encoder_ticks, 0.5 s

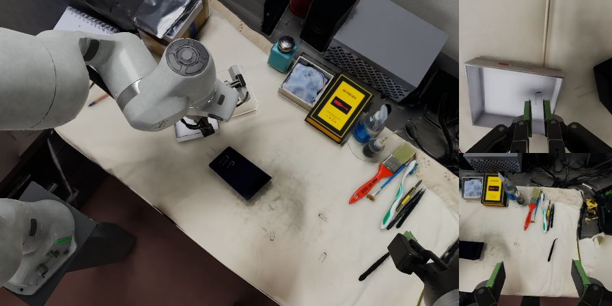R joints -2 -62 -8 -159 -5 125 -6, 352 -358 388, 47 0 -88, 1 -100 0, 87. L joints -14 8 -9 -146 4 153 8, 417 118 55, 0 1 -100, -56 -83 -1, 18. Camera 212 -93 997, 18 11 -98, 52 -85 0
2024,1344,1953,234,1995,3474,1981,87,1887,2142,1946,391,2097,3785,2135,18

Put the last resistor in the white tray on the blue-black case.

2024,1344,1953,234,1995,3474,1981,87,1895,2135,1940,378,2078,3798,2165,18
